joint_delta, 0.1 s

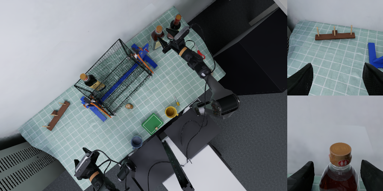R joints -18 88 -51 -48 -29 39, 464 -348 254, 97 9 -24, 10 -100 0, 59. L joints 12 43 -47 3 42 -3, 239 359 300, 79 25 -56, 27 -96 -5, 60. Camera 252 -44 1085, 3 -2 -100, -63 -78 0

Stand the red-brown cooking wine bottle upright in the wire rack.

R496506494497506503501 L500500500500500500499
